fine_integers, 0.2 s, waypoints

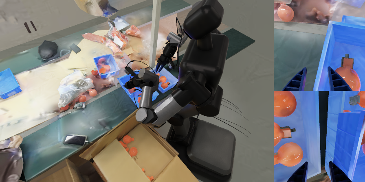R 273 -173 159, 23 36 -90, 47 77 43, 31. L 428 95 196, 66 -10 -74, -30 -94 -14, 31. Camera 49 744 1148, 24 -54 -81, -91 -41 0
27268,-17348,15933,7971,28319,6412,3108,42793,9548,19612,-28644,5248,-11231,3129

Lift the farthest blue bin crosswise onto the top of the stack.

23869,-24377,12980,8057,29095,4607,3178,42821,9529,19641,-28644,5248,-11231,3194
